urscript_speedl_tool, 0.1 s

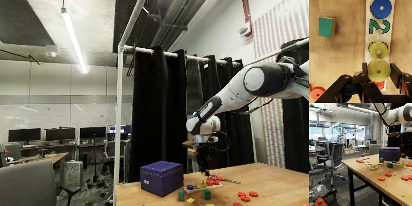R 269 284 894, 0 100 0, -25 0 97, 36. Camera 369, 1 -14 99, 100 5 0

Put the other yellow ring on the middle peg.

speedl(in_tool([-0.005, 0.012, 0.009, 0.00, 0.00, 0.00]), a=5)
rq_move(255)
